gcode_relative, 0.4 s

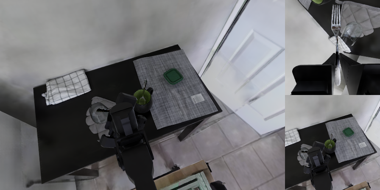R 389 35 228, 80 21 -56, -56 61 -57, 6. Camera 150 0 768, 44 -15 -89, -33 -94 0

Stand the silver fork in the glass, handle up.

G91 G1 X41.2 Y31.1 Z15.1 A16.8 B5.9 C-5.7 S0.0
